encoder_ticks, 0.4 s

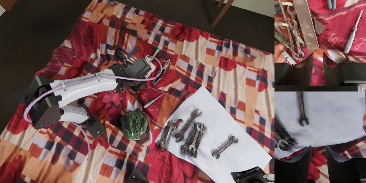R joints -31 101 85 -52 -9 -19, 336 -416 146, 40 -6 -91, -17 -98 -1, 32. L joints -11 86 57 -34 -5 -12, 321 177 99, 46 0 -89, 3 -100 1, 21. Camera 155 4 756, 21 22 -95, 73 -68 0
1693,3195,3020,1454,1949,1830,32,1923,3028,2699,1658,1990,1917,21

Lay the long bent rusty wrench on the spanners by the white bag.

1693,3195,3020,1454,1949,1830,32,2122,2943,2593,1758,2055,2064,21
